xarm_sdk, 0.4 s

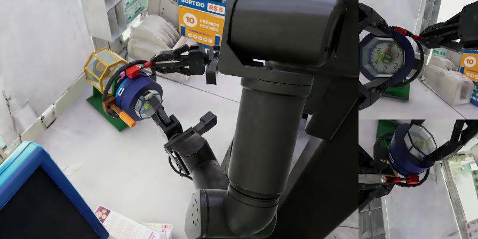R 372 -52 223, 92 36 -15, 22 -15 96, 16. L 353 40 141, 87 -50 3, -7 -18 -98, 92. Camera -21 596 847, 27 -58 -77, -90 -43 0
right.set_servo_cartesian([371.9, -52.0, 223.4, 98.9, -12.8, 109.5])
right.set_gripper_position(131)
left.set_servo_cartesian([353.5, 39.9, 141.2, -88.2, -10.7, -120.3])
left.set_gripper_position(759)

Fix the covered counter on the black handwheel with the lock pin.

right.set_servo_cartesian([375.3, -42.3, 224.5, 98.9, -12.5, 109.7])
right.set_gripper_position(0)
left.set_servo_cartesian([353.5, 39.8, 141.2, -88.2, -10.7, -120.3])
left.set_gripper_position(667)
